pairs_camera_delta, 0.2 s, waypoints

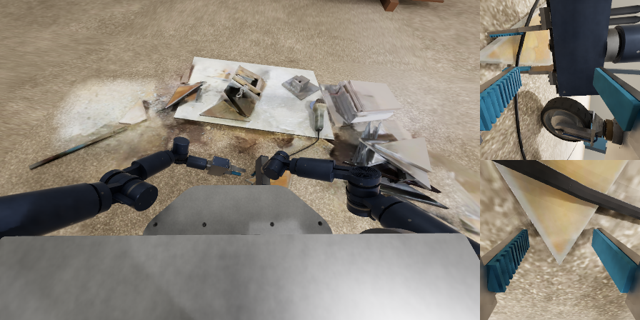R 76 114 899, -31 41 86, -2 90 -43, 55. L 4 63 789, 93 23 28, 34 -33 -88, 62. Base. Camera 879, 1 -44 -90

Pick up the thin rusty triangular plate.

R: position x=+0 y=+1 z=+2 rotation rx=+0.0 ry=+0.1 rz=+0.0 grip=-1 | L: position x=+0 y=+0 z=+0 rotation rx=+0.0 ry=-0.1 rz=+0.0 grip=-1 | base forward=+0 left=+0 turn_left=+0.0
